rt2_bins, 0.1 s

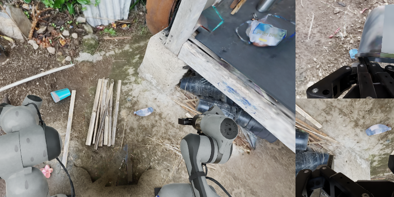R 344 -365 377, 45 1 -89, 1 100 2, 88. L 334 551 76, -47 45 -76, 70 71 -1, 3. Camera 5 11 1241, 47 -17 -87, -8 -98 15

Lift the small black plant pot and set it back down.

0 128 128 128 128 128 128 0 131 122 136 112 112 125 255
